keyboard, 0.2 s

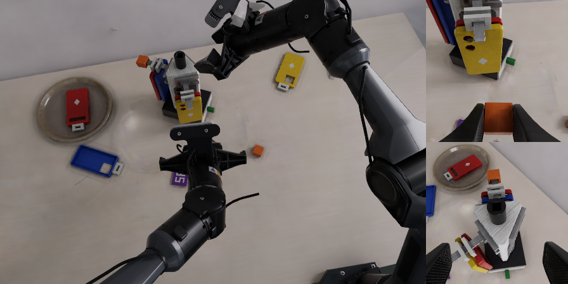R -7 495 397, -68 69 25, 40 7 91, 76. L -25 603 246, -7 64 76, 100 1 8, 23. Camera 764, 0 92 38, 100 0 0

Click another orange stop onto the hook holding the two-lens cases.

R> d2 f5 w9 i3 q6 j4 L> a3 r5 w24 i1 q2 x23
